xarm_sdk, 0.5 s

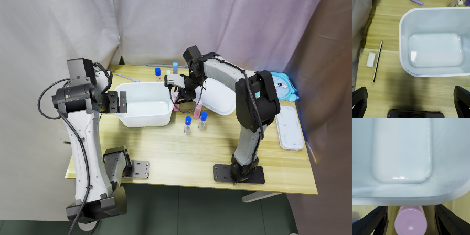R 298 33 105, -7 52 -85, 99 11 -2, 54. L 162 260 252, 49 4 -87, 8 -100 0, 98. Camera -187 26 833, 47 1 -88, 4 -100 2
right.set_servo_cartesian([298.4, 33.1, 105.2, -178.9, -31.9, 96.0])
right.set_gripper_position(471)
left.set_servo_cartesian([162.3, 259.8, 252.0, 179.8, -29.8, 4.9])
left.set_gripper_position(850)

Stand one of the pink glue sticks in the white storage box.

right.set_servo_cartesian([298.2, 30.5, 103.3, -178.6, -31.1, 95.0])
right.set_gripper_position(466)
left.set_servo_cartesian([162.3, 259.5, 252.0, 179.8, -29.7, 4.8])
